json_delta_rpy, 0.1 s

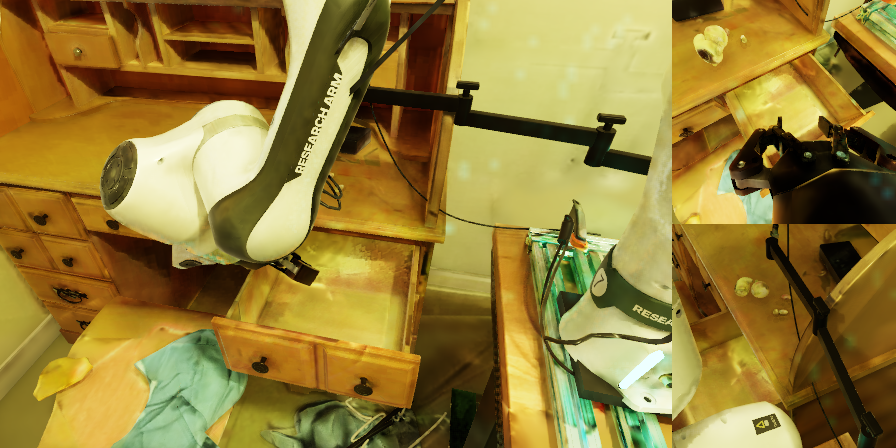R 466 -40 45, -30 -56 -77, -88 48 -1, 63. Camera 282 418 509, 20 -77 -61, -97 -25 0

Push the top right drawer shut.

{"arm": {"position": {"x": -2.9, "y": 8.1, "z": -2.5}, "rotation": {"roll": -0.2, "pitch": 0.1, "yaw": 1.1}}}
